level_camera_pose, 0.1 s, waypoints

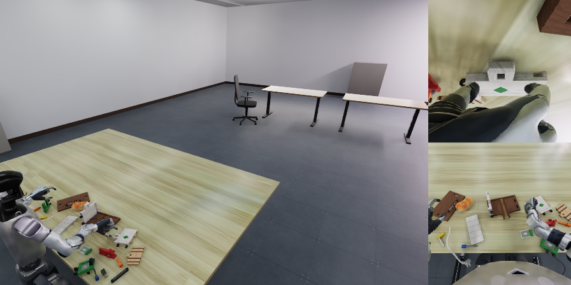R -610 1068 1060, 69 71 -12, 18 0 98, 50, tips -1 65 137, 1 129 134, -11 81 86, -26 81 86, -39 85 77. L -1023 891 1207, 62 60 50, 23 -75 62, 42, tips -1 70 136, -1 127 135, 12 82 88, 27 82 88, 40 86 79. Camera 1109, 0 41 91, 100 0 0
R347767515569571488518500598050t500500500i500500500m500500500r500500500l500500500 L244723552562560550523425562042t500500500i500500500m500500500r500500500l500500500

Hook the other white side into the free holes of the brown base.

R350772515569571488518499598054t500501500i500499500 L244723552562560550523425562046i500499500
